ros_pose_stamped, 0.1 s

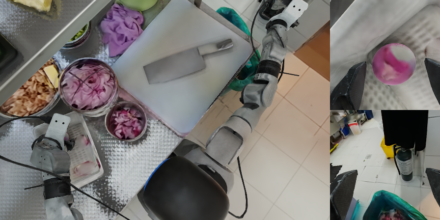R 98 -663 102, 27 -93 -26, -95 -20 -25, 77. L 394 119 37, 32 -18 -93, -89 -39 -23, 63. Camera 75 -4 870, 14 -18 -97, -79 -62 0
right_pose: {position: {x: 0.0977, y: -0.6628, z: 0.1021}, orientation: {x: 0.567, y: -0.557, z: 0.529, w: 0.298}}
right_gripper: {position: 0.0773}
left_pose: {position: {x: 0.3944, y: 0.1191, z: 0.0367}, orientation: {x: -0.812, y: 0.553, z: -0.187, w: 0.017}}
left_gripper: {position: 0.0628}

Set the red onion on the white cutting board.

right_pose: {position: {x: 0.0978, y: -0.6629, z: 0.1026}, orientation: {x: 0.566, y: -0.556, z: 0.531, w: 0.299}}
right_gripper: {position: 0.0817}
left_pose: {position: {x: 0.4000, y: 0.1229, z: 0.0303}, orientation: {x: -0.814, y: 0.549, z: -0.188, w: 0.023}}
left_gripper: {position: 0.0637}
